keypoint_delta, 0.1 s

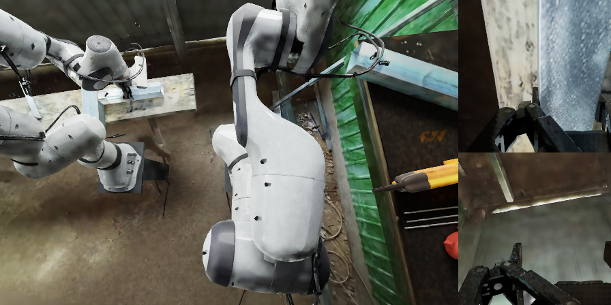R 134 541 462, -1 87 49, -100 -2 2, 88. L -472 915 420, -18 98 -3, 15 -1 -99, 54. Camera 948, 0 99 14, 100 0 0

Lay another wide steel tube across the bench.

L496502500496500539507499461
